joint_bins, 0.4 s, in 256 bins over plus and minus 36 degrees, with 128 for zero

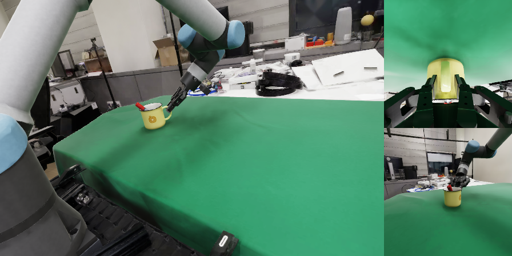R joints -185 -47 79 -80 -61 29, 573 206 69, -54 54 -65, -71 -71 0, 28. Camera -12 -392 314, 70 60 -39, 59 -79 -17

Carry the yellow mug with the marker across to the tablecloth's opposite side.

128 127 128 129 128 128 0
